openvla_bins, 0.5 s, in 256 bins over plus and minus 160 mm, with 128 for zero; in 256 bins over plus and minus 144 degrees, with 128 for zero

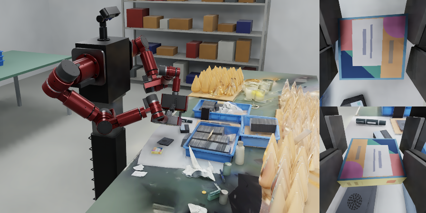R 63 88 1922, 25 15 96, 96 10 -27, 53. L 74 78 1952, -11 99 1, -96 -11 27, 67. Camera 869, 0 -94 -34

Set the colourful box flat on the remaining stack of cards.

128 129 128 128 128 128 164 127 129 128 128 128 128 182
